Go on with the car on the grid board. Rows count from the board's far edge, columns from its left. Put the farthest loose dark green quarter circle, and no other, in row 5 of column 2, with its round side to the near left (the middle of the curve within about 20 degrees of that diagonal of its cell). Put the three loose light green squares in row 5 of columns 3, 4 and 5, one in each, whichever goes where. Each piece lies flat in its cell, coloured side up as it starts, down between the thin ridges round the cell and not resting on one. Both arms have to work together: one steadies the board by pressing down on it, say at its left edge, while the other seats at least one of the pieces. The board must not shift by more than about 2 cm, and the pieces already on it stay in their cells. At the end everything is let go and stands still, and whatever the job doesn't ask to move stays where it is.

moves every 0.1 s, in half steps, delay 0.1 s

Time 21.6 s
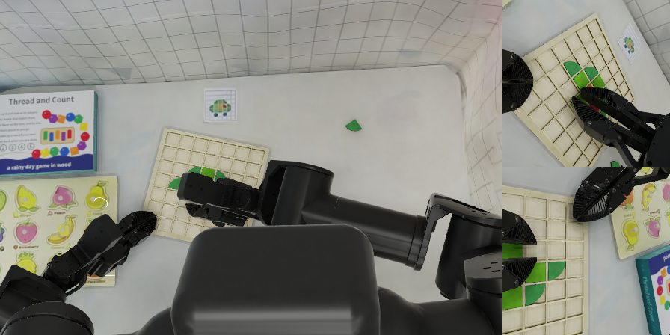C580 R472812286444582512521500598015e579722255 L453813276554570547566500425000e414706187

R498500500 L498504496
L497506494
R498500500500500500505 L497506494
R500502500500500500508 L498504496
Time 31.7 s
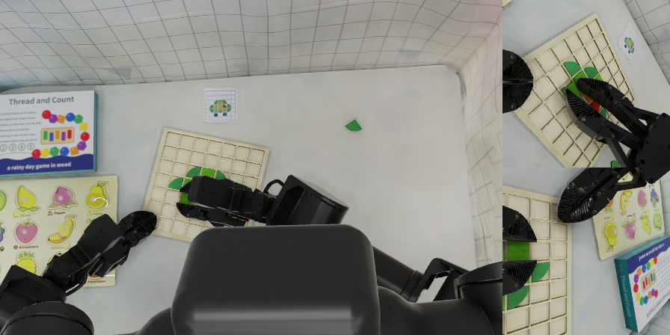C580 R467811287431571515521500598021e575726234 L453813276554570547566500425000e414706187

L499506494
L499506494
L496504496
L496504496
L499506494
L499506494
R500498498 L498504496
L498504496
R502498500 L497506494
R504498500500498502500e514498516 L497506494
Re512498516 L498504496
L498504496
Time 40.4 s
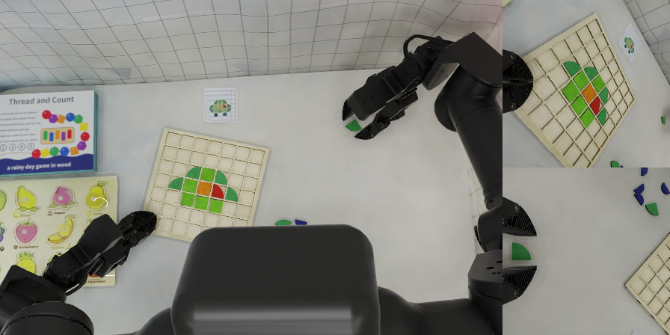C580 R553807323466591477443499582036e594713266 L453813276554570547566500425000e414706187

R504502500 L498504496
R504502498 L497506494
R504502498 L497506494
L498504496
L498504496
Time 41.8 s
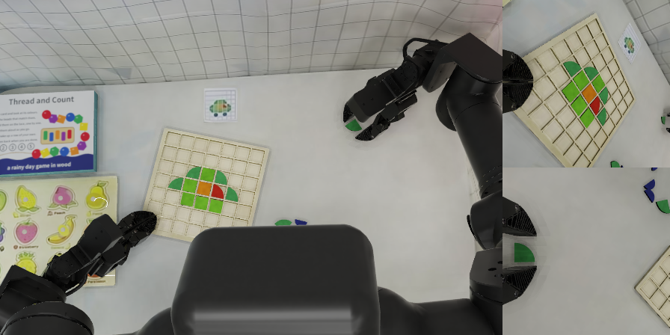C580 R554813324466591477443500582036e591712271 L453813276554570547566500425000e414706187

R498510500 L497506494
R500508502 L498504496
R500506502 L498504496
R500504502500500498478 L497506494
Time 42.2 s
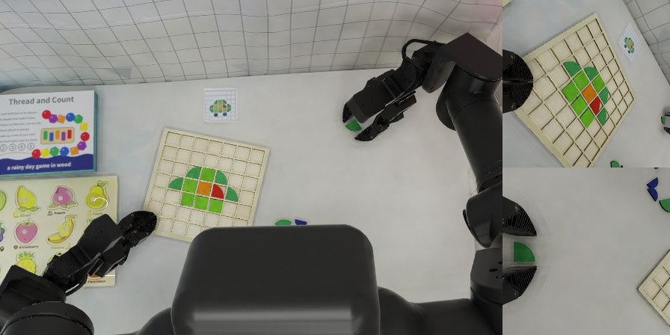C580 R554814324466591477443499582036e590711272 L453813276554570547566500425000e414706187

R500504500500500498478 L497506494
R500504498500500500483 L498504496
R500502498500500500493e495498505 L498504496
R502502498498502500494 L497506494
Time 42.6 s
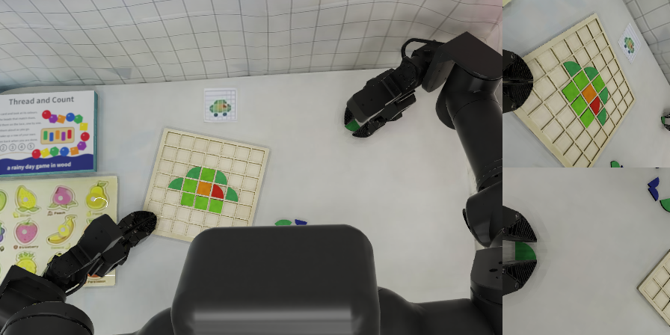C580 R554814324466591477443499582021e590711272 L453813276554570547566500425000e414706187

R500502496498500500494 L497506494
R500502498500500500504 L498504496
L498504496
L497506494
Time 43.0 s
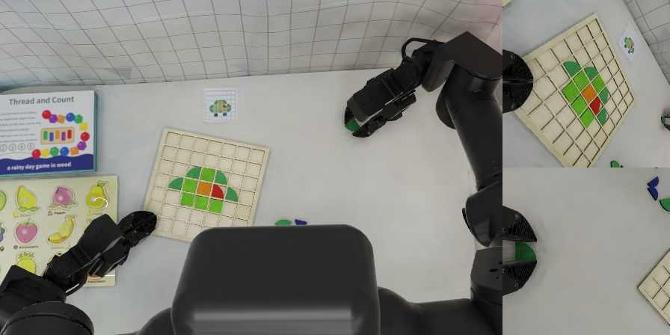C580 R554814324466591477443499582021e590711272 L453813276554570547566500425000e414706187

L497506494
L498504496
L498504496
L497506494
L497506494
R502486498 L498504496
R502470498 L498504496
R500446502 L497506494
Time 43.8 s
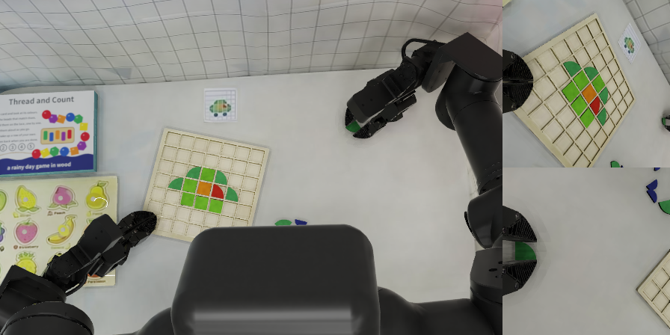C580 R554813324467591477443500582021e591712271 L453813276554570547566500425000e414706187

R498434504 L497506494
R498432504 L498504496
R498436504 L498504496
R498462504 L497506494
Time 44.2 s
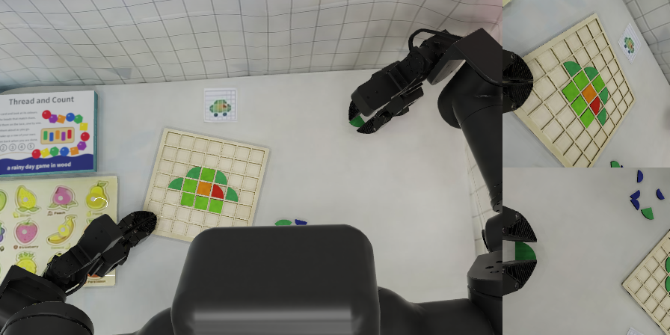C580 R554800324467591477443500582021e597712264 L453813276554570547566500425000e414706187

R498486504 L497506494
L498504496
L498504496
L497506494
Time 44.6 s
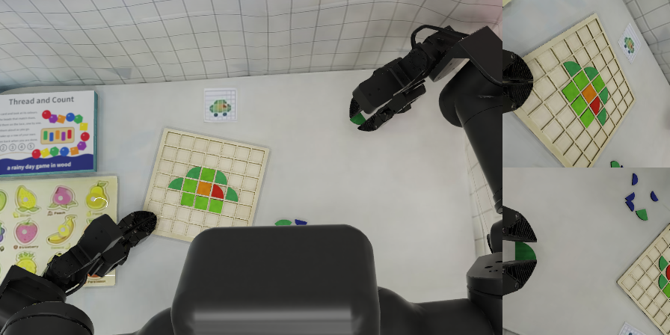C580 R554797324466591477443499582021e598712263 L453813276554570547566500425000e414706187

L497506494
L498504496
L498504496
R492500501e498502500 L497506494
R470502502499506506500e494504499 L497506494
R433506504501512512500e486508496 L498504496
R401510502502516516500e481514492 L498504496
R375510499504518521500e475518489 L497506494
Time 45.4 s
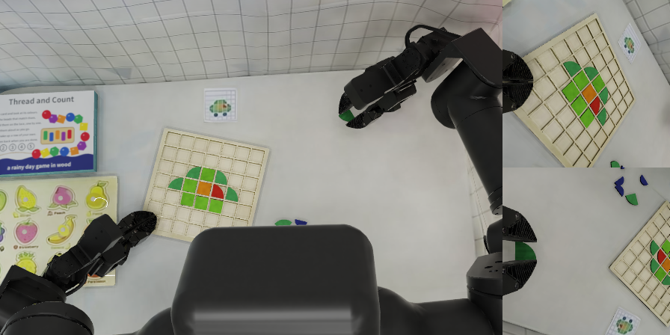C580 R543798326458589482451494587021e596714262 L453813276554570547566500425000e414706187

R360510493501522522500e469520486 L497506494
R348508488499528524500e466522484 L498504496
R341508481497530524500e462522481 L498504496
R342510471495530522500e460522481 L497506494
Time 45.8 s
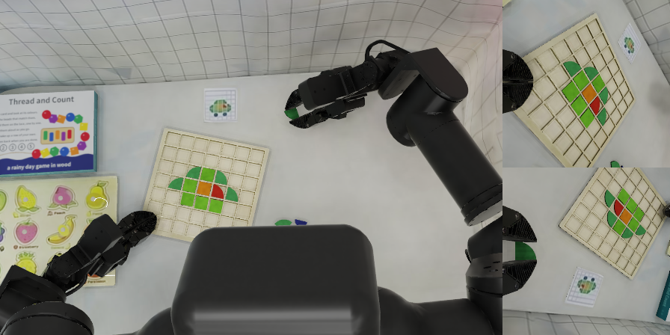C580 R518799327443582492469487594021e591717260 L453813276554570547566500425000e414706187

R345510462494532517500e458522479 L497506494
R355512449492532513500e457520475 L498504496
R367512434491530509500e457520475 L498504496
R382514424489526505500e457516475 L497506494
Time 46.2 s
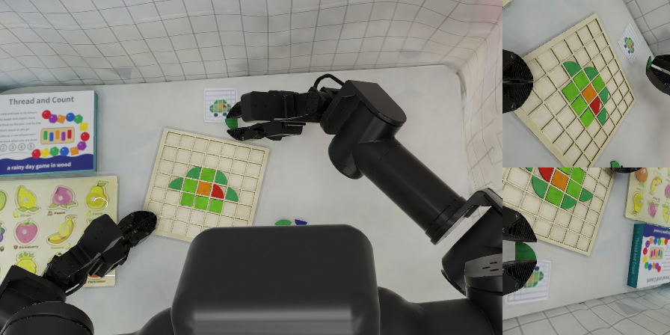C580 R486801320433574507499490599021e582721255 L453813276554570547566500425000e414706187

R397514413488522501500e459514475 L497506494
R412512407488520497500e461512475 L498504496
R427512405491516493500e463510475 L498504496
R441508406491510491500e466508478 L497506494
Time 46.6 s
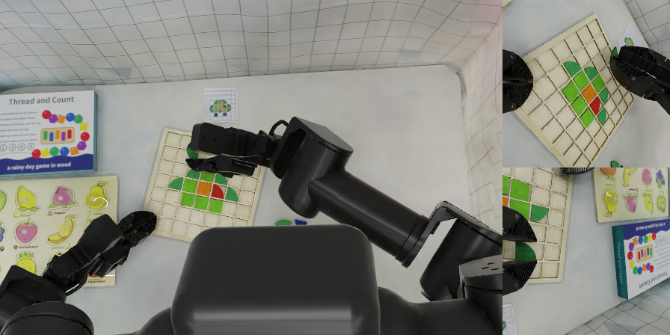C580 R471804306436576512514496599021e575724251 L453813276554570547566500425000e414706187

R454506414493506491500e472506483 L497506494
R466502430495504493500e478504485 L498504496
R476502445497502494500e483504488 L498504496
R486500466e489502493 L497506494
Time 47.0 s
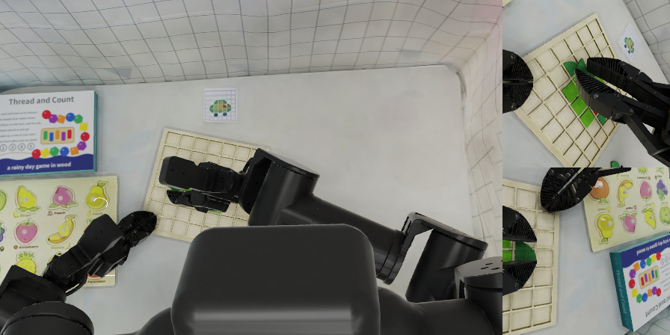C580 R463806290442581512520500598021e570725248 L453813276554570547566500425000e414706187

R490498483e496500496 L497506494
R497500494 L498504496
L498504496
R496498498 L497506494
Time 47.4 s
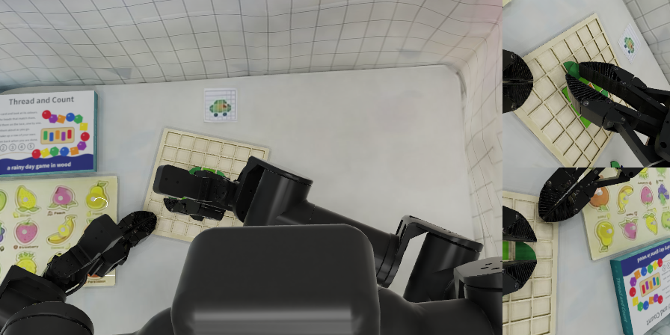C580 R462806288443581512519500598021e569725247 L453813276554570547566500425000e414706187

L497506494
L498504496
L498504496
L497506494
L497506494
R500510500 L498504496
R500518500 L498504496
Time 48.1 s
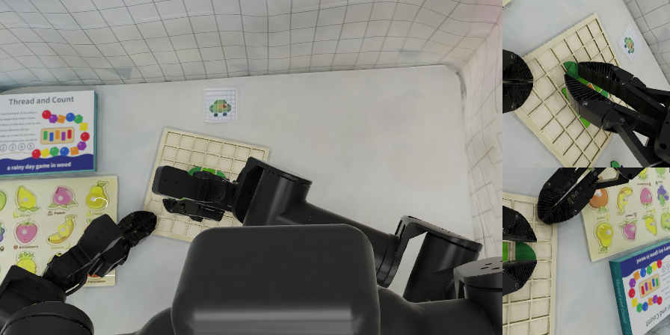C580 R461806288442581512519500598021e568725247 L453813276554570547566500425000e414706187

R502520500 L497506494
R502514500 L497506494
R500514500 L498504496
R500516500e502496516 L498504496
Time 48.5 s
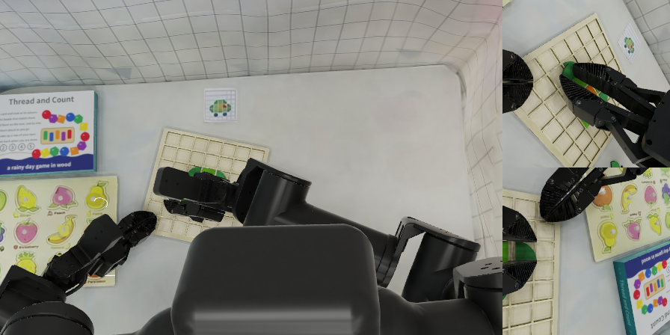C580 R462809288442581512519500598021e568725247 L453813276554570547566500425000e414706187

R502516500e504496521 L497506494
R505514505 L497506494
R504510504 L498504496
R502504502 L498504496
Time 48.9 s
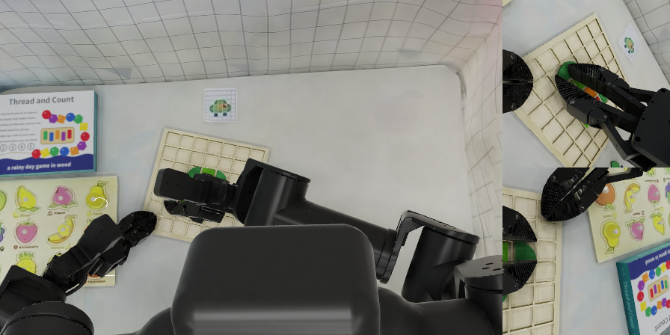C580 R462811288442581512519500598021e568725249 L453813276554570547566500425000e414706187

L497506494
L497506494
L498504496
L498504496
L497506494
L497506494
R500500500500500500514 L498504496
R500500500500500500509 L498504496
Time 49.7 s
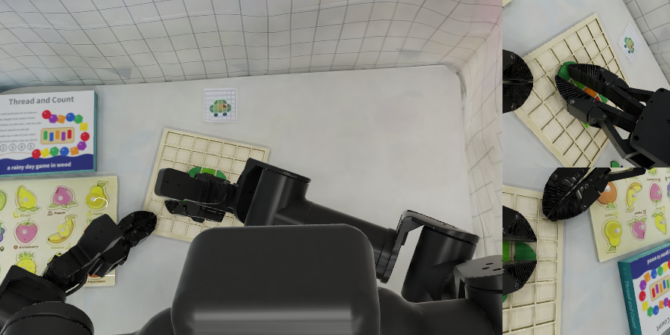C580 R462812288442581512519500598023e568725250 L453813276554570547566500425000e414706187

R500500500500500500506 L497506494
L497506494
L498504496
L498504496
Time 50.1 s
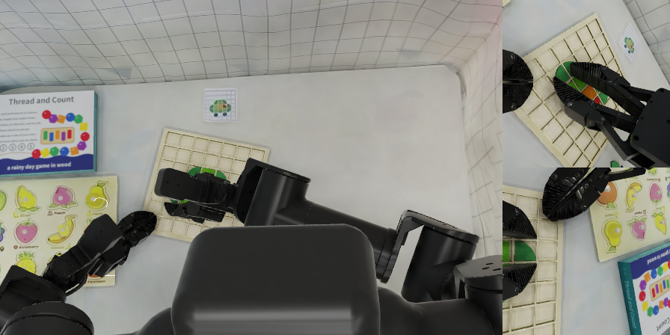C580 R462812288442581512519500598029e568725250 L453813276554570547566500425000e414706187

R500498500500500500480 L497506494
R498498500500500500480 L497506494
R500498500500500500485 L498504496
R500500500500500500495 L498504496
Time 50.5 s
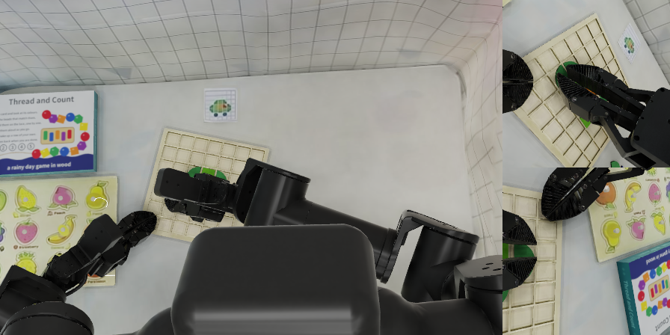C580 R461811288442581512519500598012e568725250 L453813276554570547566500425000e414706187

R500502500 L497506494
R502506500 L497506494
R502508500 L498504496
R502506498e504496515 L498504496
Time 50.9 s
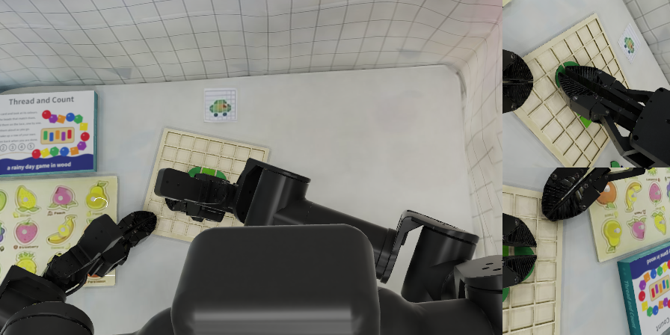C580 R461812288442581512519500598009e568725250 L453813276554570547566500425000e414706187

R502504498e504496515 L497506494
R506504503 L497506494
R504504502 L498504496
R504504500 L498504496
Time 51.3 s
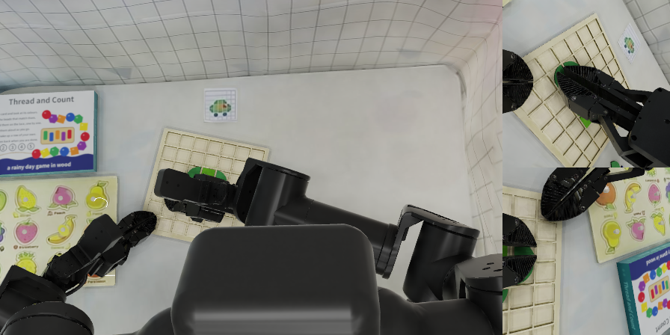C580 R461812288442580512519500598009e569724251 L453813276554570547566500425000e414706187

R504504500 L497506494
R504504500 L497506494
R504504500 L498504496
R504502500 L498504496
R504502500 L497506494
R502484500 L497494494
R502466500 L498480496
R512442501500500502522 L498462496500500502514
R524426505500500504522 L498450500502502500506
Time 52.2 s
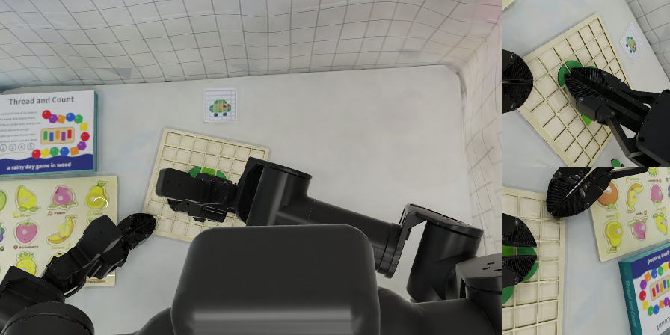C580 R463809288443582512519499598011e571724252 L452811275553571546566499425001e413704185

R555422509500500502539 L495434489502502500530
R575418509500500502529 L492422483500500500526
R573434511500500502540 L492434481500500500540
R559448509502500504529 L494450485502500500537
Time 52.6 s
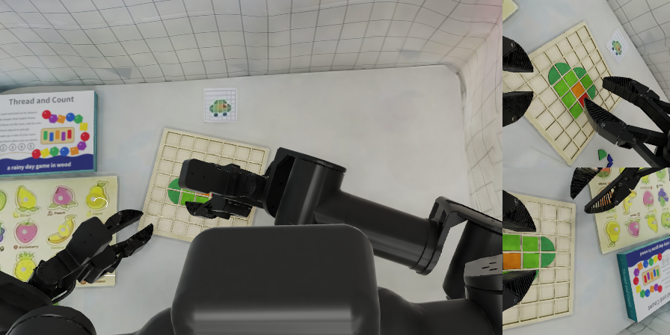C580 R478794290443582512519500598056e585722252 L451797273554571546566499425033e408695180

R530470504500500502519 L497474490500500500527
R508486499500500502508 L500490496500500500514
R492490497 L500496502500500500505
R492492497 L502496502
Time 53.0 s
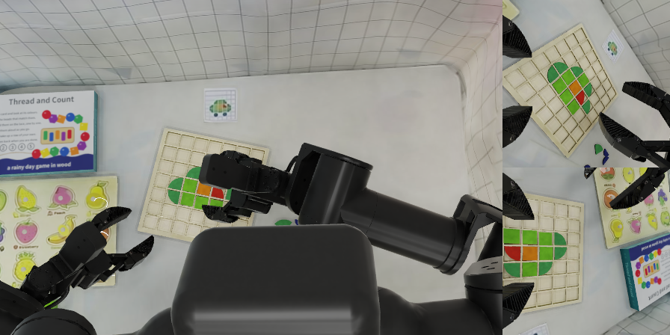C580 R483791290443581512520499598075e591720251 L450794271553571546566499425059e407692178

R494494499 L502496502
R494492499e501498508 L502496502
R494494499
R498496502
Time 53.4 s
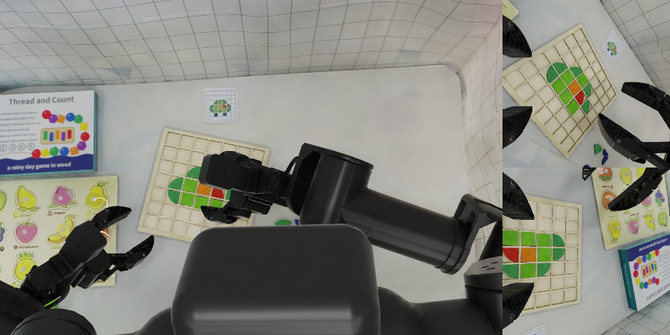C580 R482790290443581512520500598075e591720252 L450794272553571546566499425059e406692178

hold
hold
hold
hold
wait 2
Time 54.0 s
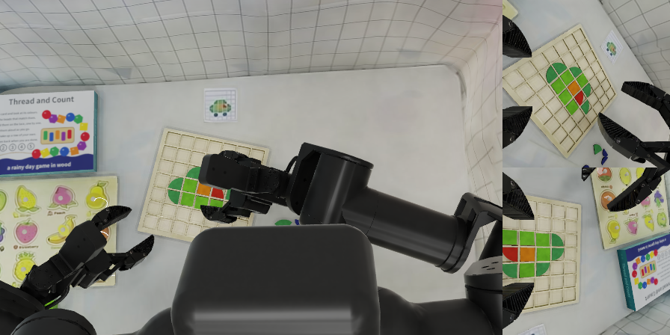C580 R482790290442581512520500598075e591720252 L450793272553571546566499425059e406692178

hold
hold
hold
hold
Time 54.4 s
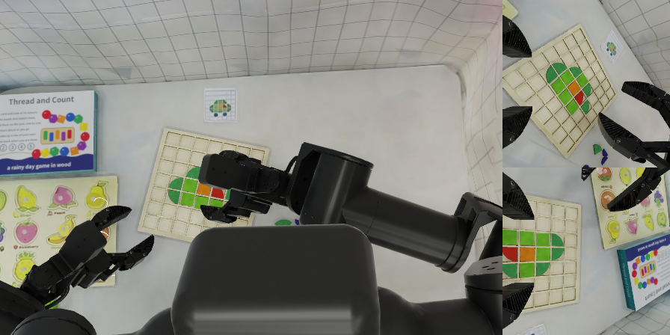C580 R482790290442581512520500598075e591720252 L450793272553571546566499425059e406692178

hold
hold
hold
hold
